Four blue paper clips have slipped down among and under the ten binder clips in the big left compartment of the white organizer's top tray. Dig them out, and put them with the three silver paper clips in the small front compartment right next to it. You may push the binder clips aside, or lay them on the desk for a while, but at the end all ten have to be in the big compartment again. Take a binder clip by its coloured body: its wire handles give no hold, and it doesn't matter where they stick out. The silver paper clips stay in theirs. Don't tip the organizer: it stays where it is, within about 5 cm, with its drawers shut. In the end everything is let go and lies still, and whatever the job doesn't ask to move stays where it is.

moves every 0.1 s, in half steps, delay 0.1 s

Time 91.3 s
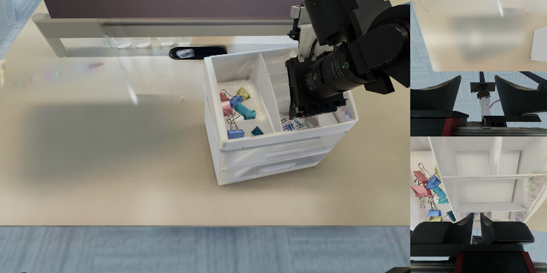C559 R545594321495587549599497515017 L409564305501589546600499500087

R498506488499496502500
R495476487508496506500
R495468491510496507500
R497470492511496505500
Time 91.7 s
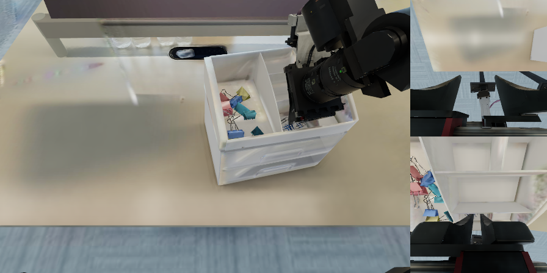C559 R545596319494588547599498516017 L409564305501589546600499500087

R496476494507498503500
R496482494506498502500
R496484494506498502500
R496484494506498502500
R498486495
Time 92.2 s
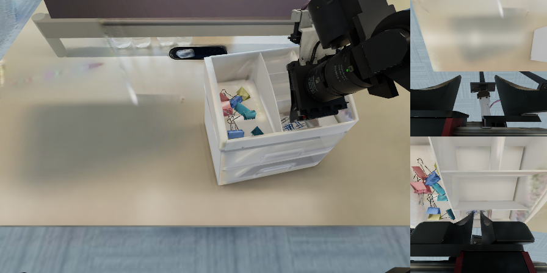C559 R545594319493587549599499517017 L409564305501589546600499500087

R499490497
hold
hold
hold
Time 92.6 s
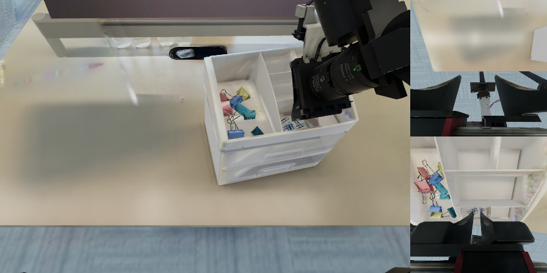C559 R545592319492586550599499517017 L409564305501589546600499500087

R485482494496500498500
R470460489493498497500
R457426494496498498524
R451406512504502502524
R463404510508506501514
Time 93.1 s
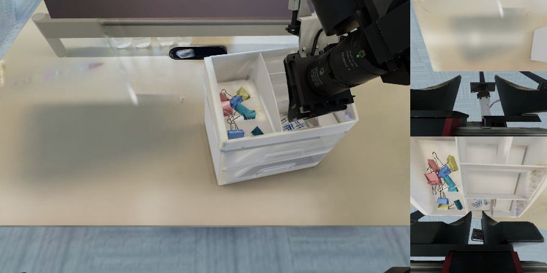C559 R541585315492589545598499521033 L409564305501589546600499500087

R472404510510510502500
R484436513508510501500
R490470518506510501500
R498498514502508496500
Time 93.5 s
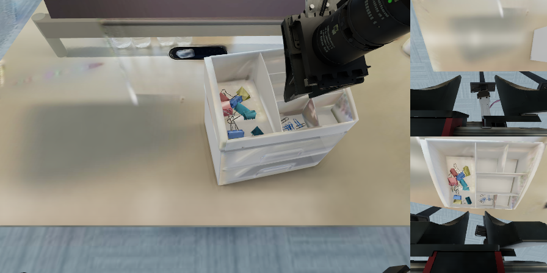C559 R537571314489587549598501520040 L409564305501589546600499500087

R497504512500506496500
R497502512500506496500
R497502512500506496500
R498500510
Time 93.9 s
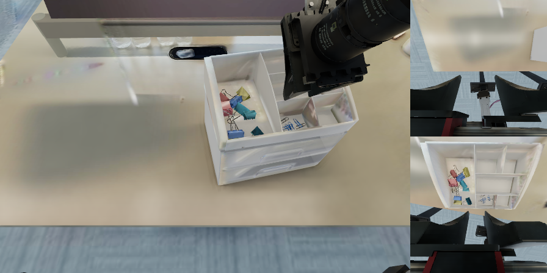C559 R536571315491587549598500518040 L409564305501589546600499500087

R499498506
R501496503
hold
hold
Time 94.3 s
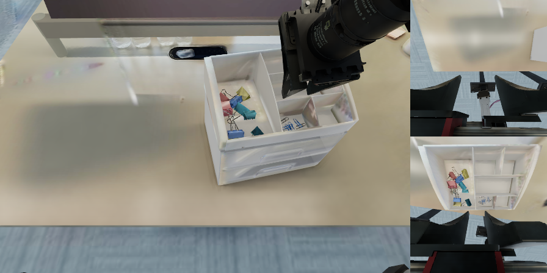C559 R536571316493587549599499516040 L409564305501589546600499500087

hold
hold
hold
hold
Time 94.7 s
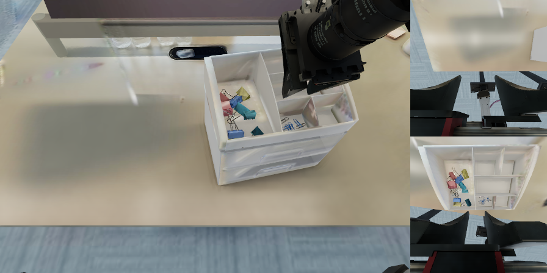C559 R536571316493587549599499516040 L409564305501589546600499500087

hold
hold
hold
hold
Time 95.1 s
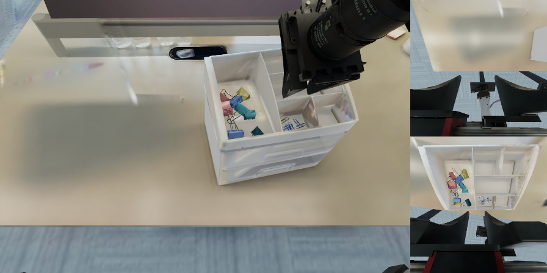C559 R536571316493587549599499516040 L409564305501589546600499500087

hold
hold
hold
